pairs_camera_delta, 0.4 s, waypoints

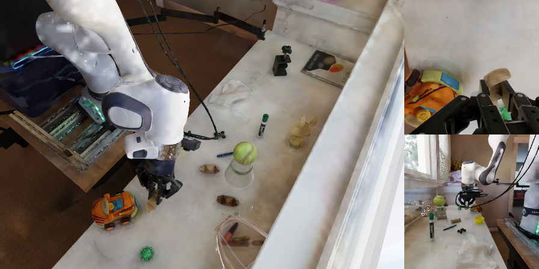R -129 175 714, -20 82 54, 89 38 -26, 22. Camera 745, 0 -57 -82

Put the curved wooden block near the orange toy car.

position x=-3 y=+28 z=+10 rotation rx=-0.1 ry=+1.0 rz=+0.2 grip=-22
